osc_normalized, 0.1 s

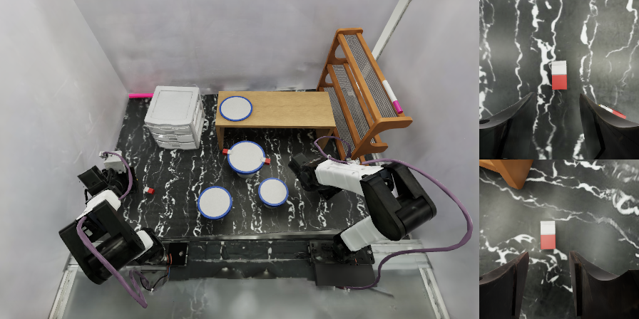R 233 -313 46, 32 -74 -58, -92 -40 0, 45. L 249 443 49, 74 10 -67, 13 -99 -1, 46. Camera -122 11 846, 51 2 -86, 0 -100 -2

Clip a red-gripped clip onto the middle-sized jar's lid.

[0.000, 0.000, 0.000, 0.000, 0.000, 0.000, -0.02, 0.000, 0.000, 0.000, 0.002, -0.009, -0.008, -0.02]
